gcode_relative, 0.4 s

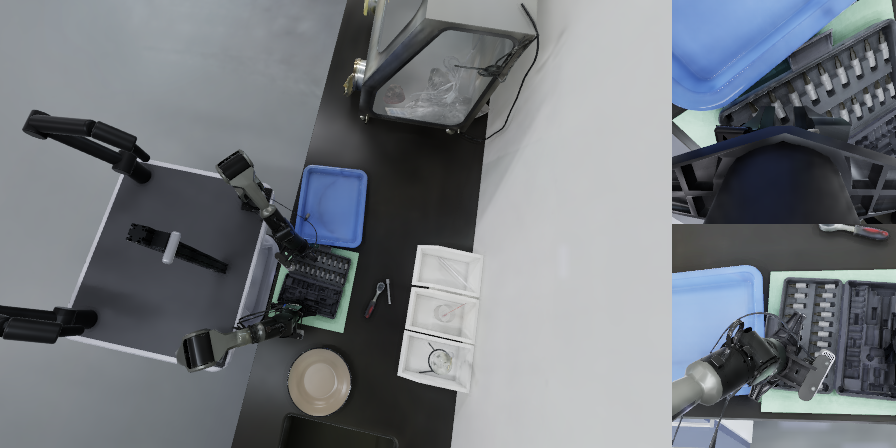R 267 -74 30, 3 35 -94, 100 5 5, 0. L 259 114 48, 31 -9 -95, 82 -48 31, 17. Camera 400 -88 1337, -4 25 -97, 98 20 1

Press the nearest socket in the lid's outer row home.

T2 G91 G1 X-1.3 Y1.4 Z-9.5 A1.2 B1.4 C0.1 S16.5
